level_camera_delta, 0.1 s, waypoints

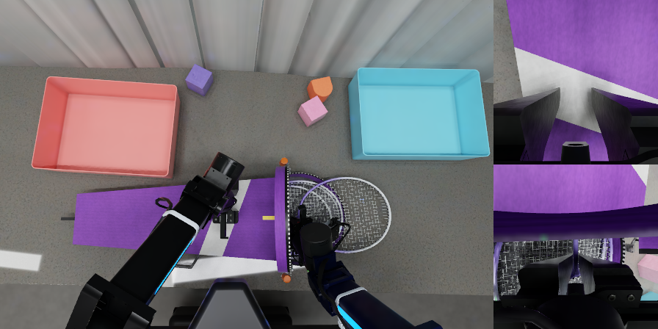R 144 839 0, -18 82 54, -7 -55 83, 8. L -7 807 44, 25 97 -1, -1 -1 -100, 31. Camera 897, 3 98 17, 100 -3 0

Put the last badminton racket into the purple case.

R501502501500503498492 L501511501502501500501
